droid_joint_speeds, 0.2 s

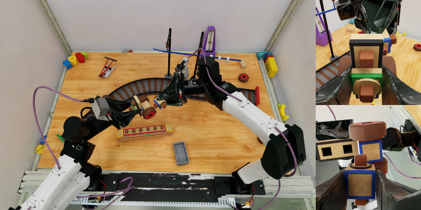R joints 31 85 70 -9 -55 68, 239 22 297, 2 97 -23, 2 -23 -97, 31. L joints -23 33 24 27 36 -10, 199 111 313, 49 -83 26, -86 -50 0, 31. Camera -178 10 953, 51 3 -86, 2 -100 -2

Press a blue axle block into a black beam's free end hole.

[0.08, 0.06, 0.11, -0.03, 0.08, 0.02, 0.79, 0.00, 0.00, 0.00, 0.00, 0.00, 0.00, 0.78]
